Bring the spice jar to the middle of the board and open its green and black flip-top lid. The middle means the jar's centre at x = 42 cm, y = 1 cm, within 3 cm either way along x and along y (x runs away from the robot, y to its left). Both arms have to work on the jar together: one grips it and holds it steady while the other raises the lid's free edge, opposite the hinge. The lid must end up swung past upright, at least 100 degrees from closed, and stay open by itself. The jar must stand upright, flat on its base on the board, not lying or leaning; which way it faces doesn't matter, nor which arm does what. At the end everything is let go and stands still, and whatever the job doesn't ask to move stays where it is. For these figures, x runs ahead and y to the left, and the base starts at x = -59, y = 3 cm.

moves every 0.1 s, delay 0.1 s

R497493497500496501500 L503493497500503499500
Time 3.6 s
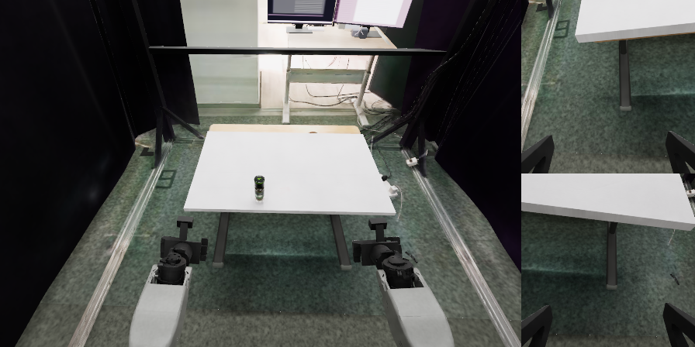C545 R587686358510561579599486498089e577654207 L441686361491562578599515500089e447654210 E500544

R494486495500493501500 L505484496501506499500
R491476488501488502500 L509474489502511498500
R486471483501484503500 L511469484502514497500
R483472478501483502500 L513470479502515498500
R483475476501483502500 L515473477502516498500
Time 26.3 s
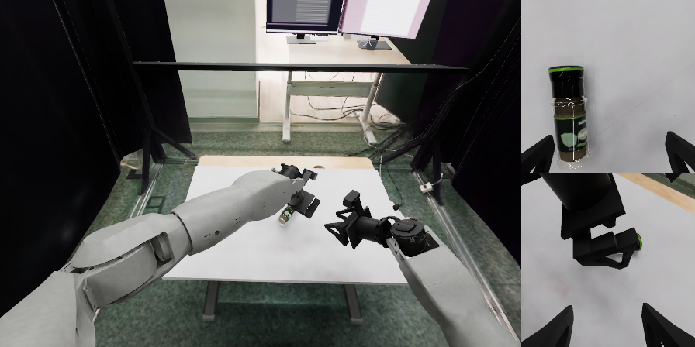C544 R551656363441554560572500570055e610643226 L533673387527592528580495440088e440605298 E500544

L476492514498495506500e495472515
L488490512501498502500
L496495505
L498503498
L499504498
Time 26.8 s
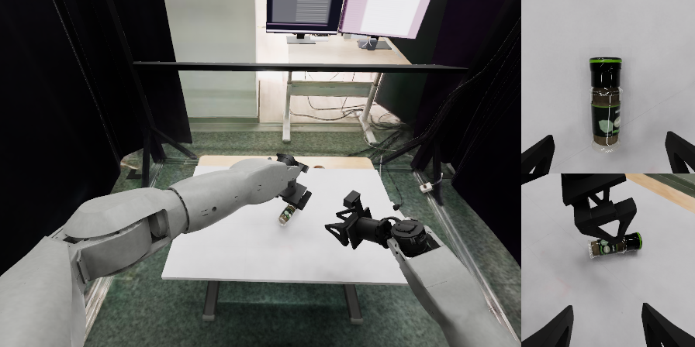C544 R551656362441554560572500570055e610643226 L525671392517595526583500445088e439593305 E500544

L498502499
hold
hold
hold
hold
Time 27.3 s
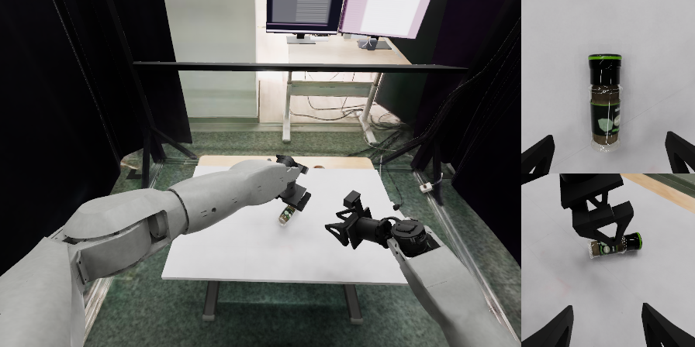C544 R551656362441554560572500570055e610643226 L524672391517595526583500445088e439593305 E500544

hold
L500508503498500502491
L501516506496500503491
L503529508493500505492
L507533509491500506500
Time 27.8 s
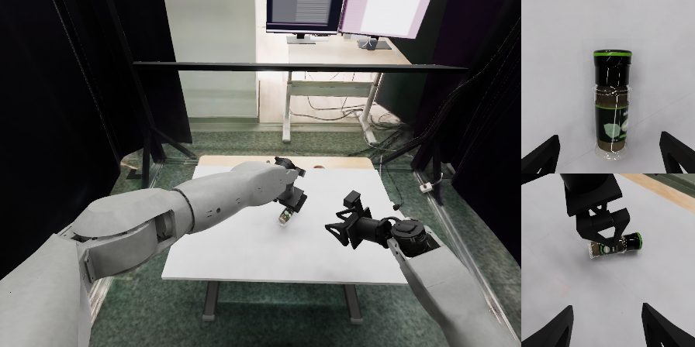C544 R551656362441554560572500570055e610643226 L522679392514597521584500445079e443593306 E500544

L509523512493500506500
L511514511494500505500e552487509
L511505509497501503500
L509501506500501501500
L504500502
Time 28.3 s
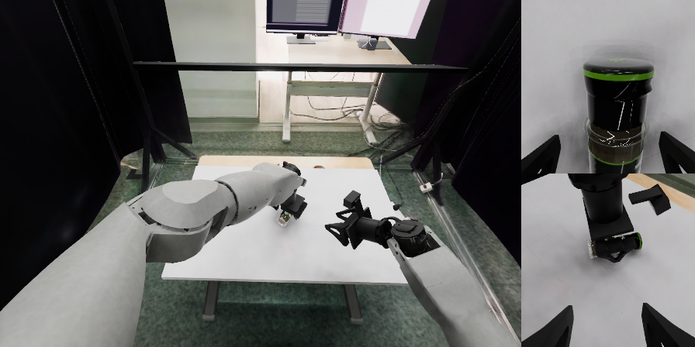C544 R551656362441554560572500570055e610643226 L524691394508599511584500445078e463589309 E500544

hold
hold
L501500498
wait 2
L500500500500500500491
L500500500500500500491
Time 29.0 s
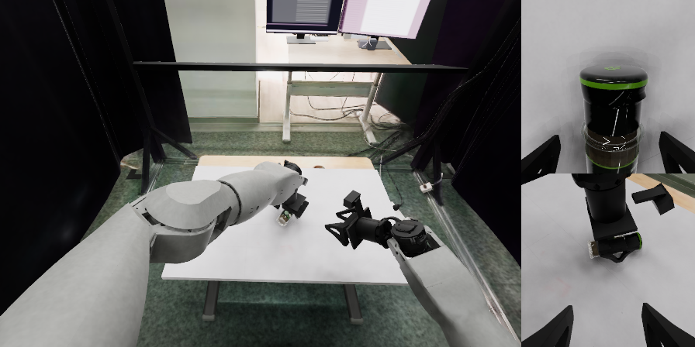C544 R551656362441554560572500570055e610643226 L525690395508599511584500445076e464589309 E500544

L501499500500500500482
L500500500500500500482
L500500500500500500482
L500500500500500500482
L500500500500500500482
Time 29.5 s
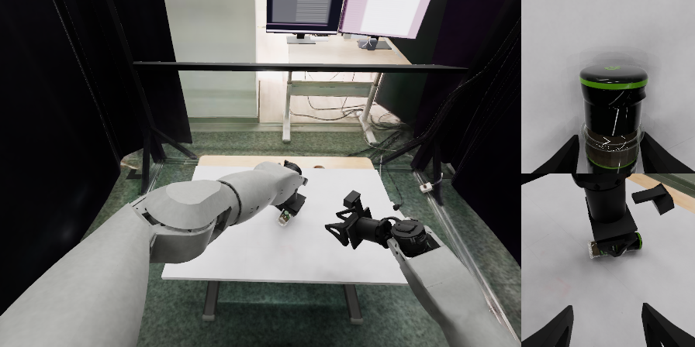C544 R551656362441554560572500570055e610643226 L525690395508599511584500445045e464589309 E500544

L500500500500500500482
L500500500500500500491
L500500500500500500491
L500496500501500499491
L500493500502500498490
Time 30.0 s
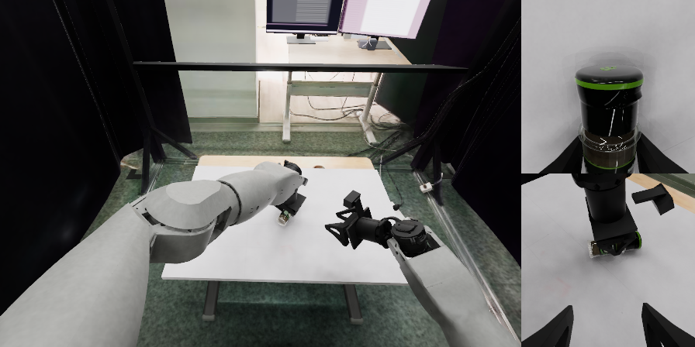C544 R551656362441554560572500570055e610643226 L525690395507599512584500445042e463589309 E500544

L499487501504500497490
L497483504506499496490e470508495
L496485506504499497490e478509495
L494496502
L493505498
